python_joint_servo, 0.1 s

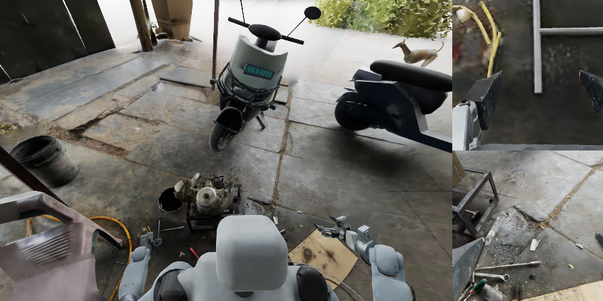R joints -134 52 109 122 52 -33 -51, 297 -457 525, 76 29 -58, 36 -93 1, 101. L joints 85 -47 -34 -76 -44 24 5, 373 542 67, 58 8 -81, 15 -99 1, 71. Camera -104 64 1456, 70 -2 -71, -2 -100 1
right.servo_j([-2.330, 0.906, 1.907, 2.131, 0.907, -0.580, -0.890])
right.gripper.move(0.101)
left.servo_j([1.481, -0.816, -0.586, -1.327, -0.776, 0.411, 0.093])
left.gripper.move(0.071)

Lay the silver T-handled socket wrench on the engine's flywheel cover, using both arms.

left.servo_j([1.461, -0.829, -0.549, -1.281, -0.772, 0.352, 0.086])
left.gripper.move(0.047)
